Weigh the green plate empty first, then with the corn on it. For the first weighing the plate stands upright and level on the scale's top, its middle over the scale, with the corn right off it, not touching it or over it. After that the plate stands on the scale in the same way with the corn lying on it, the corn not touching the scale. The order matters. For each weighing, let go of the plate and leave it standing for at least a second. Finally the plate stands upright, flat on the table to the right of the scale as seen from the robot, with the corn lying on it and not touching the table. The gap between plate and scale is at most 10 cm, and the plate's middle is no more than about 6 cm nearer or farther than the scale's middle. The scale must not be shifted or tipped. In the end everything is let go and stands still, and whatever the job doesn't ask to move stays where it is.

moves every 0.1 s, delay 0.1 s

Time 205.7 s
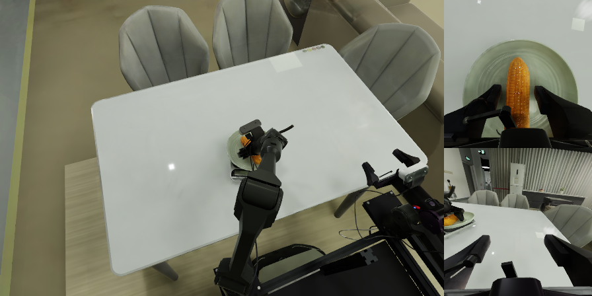C559 R629692355465516592593490536098 L525720378477590538588503547059

L500498501
hold
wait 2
L503488495
L506476489
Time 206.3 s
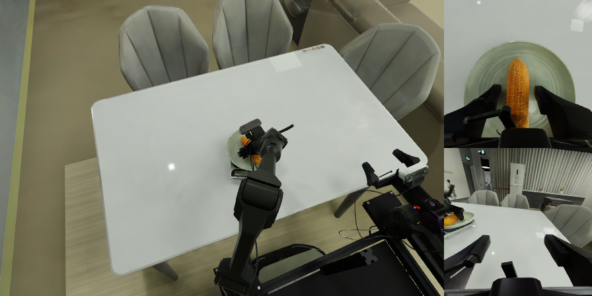C559 R629692355465516592593490537098 L525719379477589539588502547059

L505465477500496496500
L505460467499493491500
L498476464498488483493
L491495465498483478493
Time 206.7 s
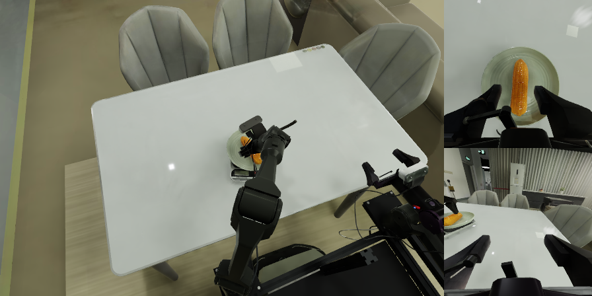C559 R629692355465516592593490536098 L526707373481589541586496551058

L485509468498481475486
L484513473499480473488
L487512475500480472486
L489511477501480472491
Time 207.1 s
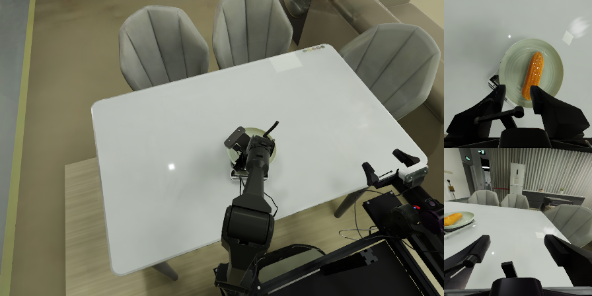C559 R629692355465516592593490536098 L521706363493593537572479566043

L491510480501482474490
L492509483502484476494
L495508489501487480494
L497507493501489484500
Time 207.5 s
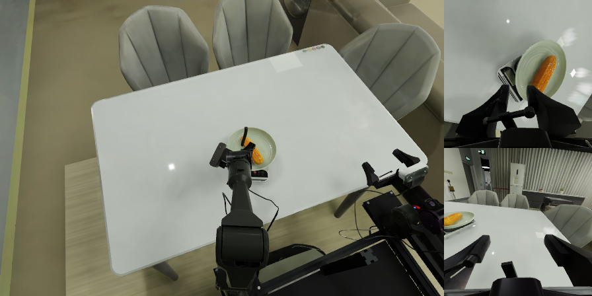C559 R629692355465516592593490537098 L515708353511591539546460579028

L501506498501493489500
L503506501500496493500
L505506504500498495500
L505506504499498496500
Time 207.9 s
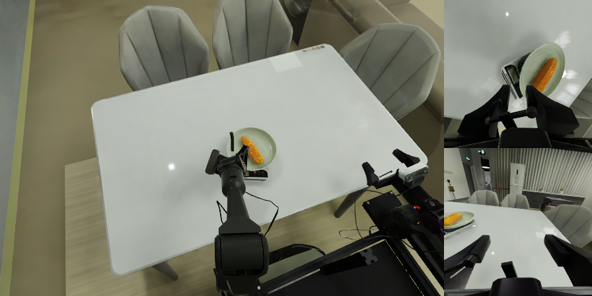C559 R629692355465516592593490537098 L514708351516590542538455581026

L505506504499498496500
L504507504499498496500
L504507503499498497500
L502506502
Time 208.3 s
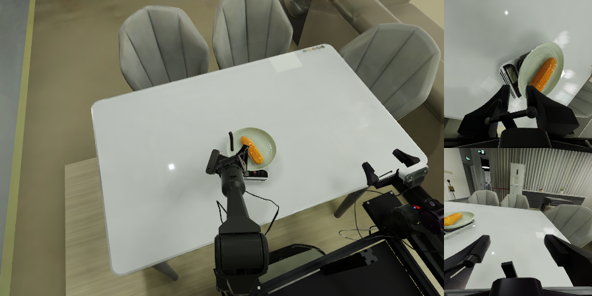C559 R629692355465516592593490537098 L514708352518589542537454581026

L501505501
L501503500
hold
hold
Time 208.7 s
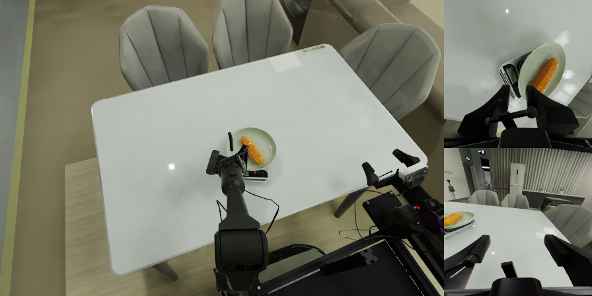C559 R629692355465516592593490537098 L515709352518589542535454582026

hold
L502509505
L505518510
L506523513500500500495
L508523513501501500495
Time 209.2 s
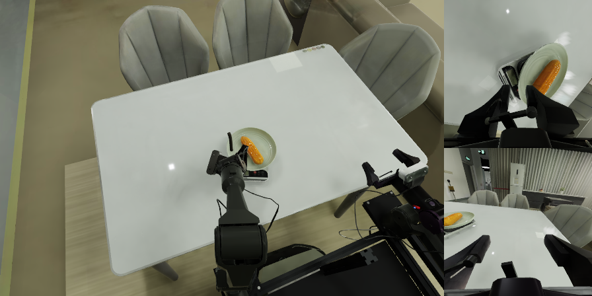C559 R629692355465516592593490537098 L515713354518589541534455583025

L507517511
L506512509
L504505505
L503501502
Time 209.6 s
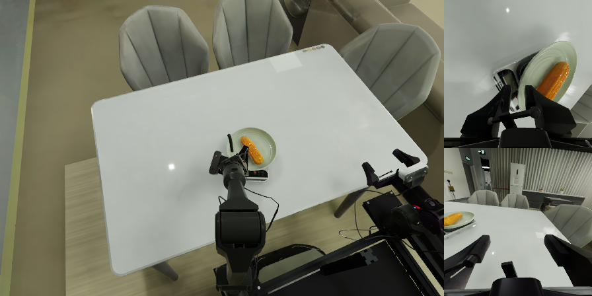C559 R629692355465516592593490537098 L516720357518589542533455583022

L503498501501501501492
L503497500501502501492
L502498500501501500487
L501498500500501500489
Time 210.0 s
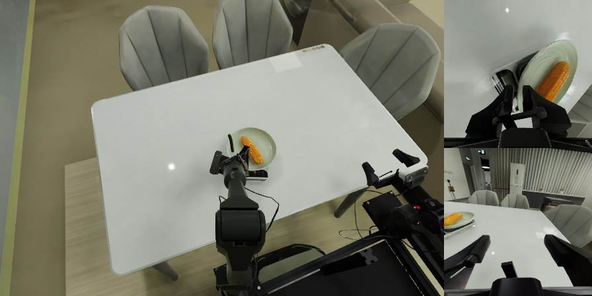C559 R629692355465516592593490537098 L517720358518589542534454582011

L501498500500501500492
L501498500
L501498500
L501498500
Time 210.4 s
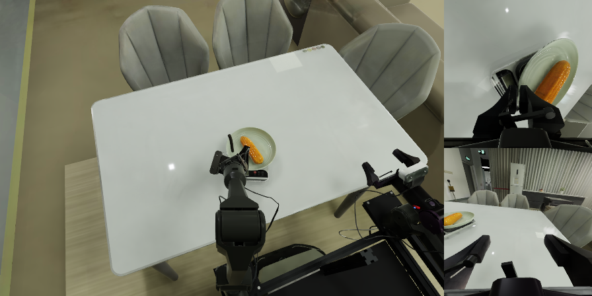C559 R629692355465516592593490537098 L517720358518589542534454582004

L501492500
L501487500
L501480500
L500474501
L500478503
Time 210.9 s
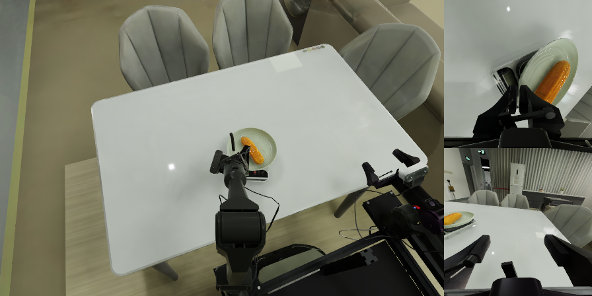C559 R629692355465516592593490537098 L517718357519590540535456583004

L499485503
L499491503
L499493503
L499493503
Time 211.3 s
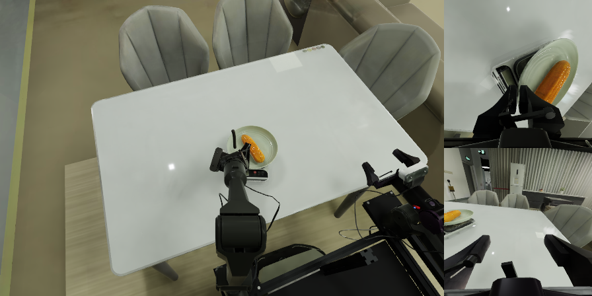C559 R629692355465516592593490537098 L517715357519590539535456583004

L499492504
L499493503
L499495502
L499498501
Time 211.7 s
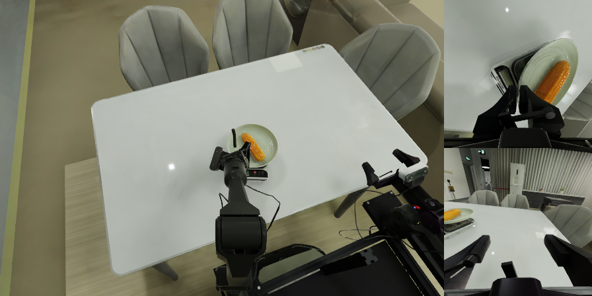C559 R629692355465516592593490537098 L517713358519589541535455582004

hold
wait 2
L511501503
L523501505
L540501509500501500497
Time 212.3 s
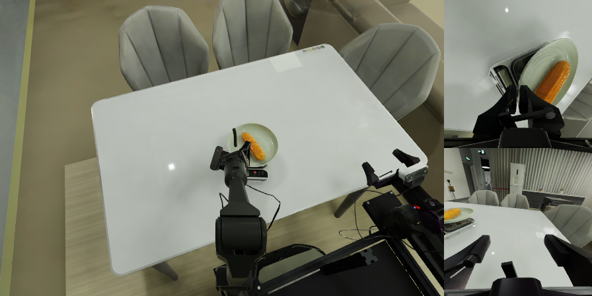C559 R629692355465516592593490537098 L518713358519589541535455582004

L551503513
L559505516501501501497
L562505517
L563504518
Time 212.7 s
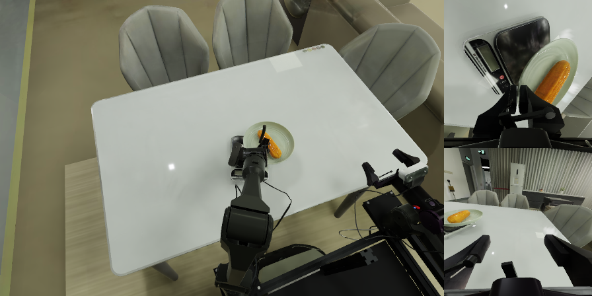C559 R629692355465516592593490537098 L532713361519590540536456582004

L564502518502501500497
L563505517
L561509515
L549521512
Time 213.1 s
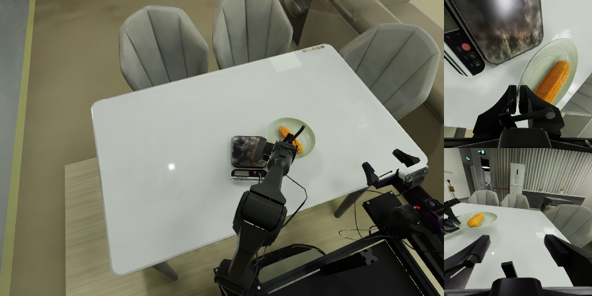C559 R629692355465516592593490537098 L556715367519589540537455582004

L538529509
L523530507
L515525507503501500497
L509514507505502499497
